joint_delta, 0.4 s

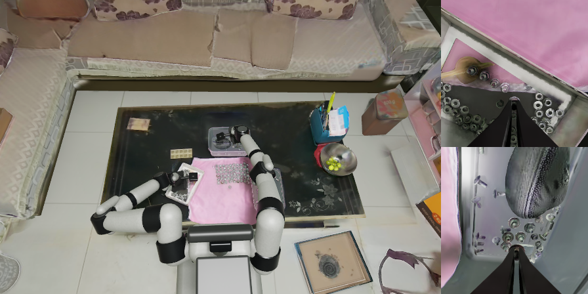R joints -54 1 -42 -33 -39 6 -65, 614 -119 67, 12 1 -99, 98 17 12, 4. L joints -32 68 -57 -121 4 32 -46, 356 162 47, 2 -34 -94, -100 -7 0, 5. Camera -140 14 1345, 49 -3 -87, -5 -100 1

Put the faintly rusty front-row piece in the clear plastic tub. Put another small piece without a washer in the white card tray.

R539473574505411520504496 L512487501519486491506495
